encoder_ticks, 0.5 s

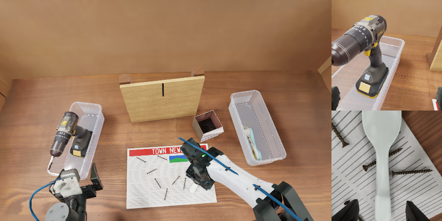R joints 35 94 53 -49 0 72, 215 -107 45, -1 -1 -100, -62 -78 1, 45. L joints 22 10 15 -20 13 2, 224 303 209, 96 17 -24, 18 -98 2, 95. Camera 45 21 933, 47 -1 -88, -3 -100 -1
2442,3114,2648,1485,2052,2868,45,2296,2158,2223,1817,2192,2074,95

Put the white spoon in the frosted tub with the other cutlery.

2442,3139,2584,1572,2052,2852,46,2296,2158,2223,1817,2192,2074,95
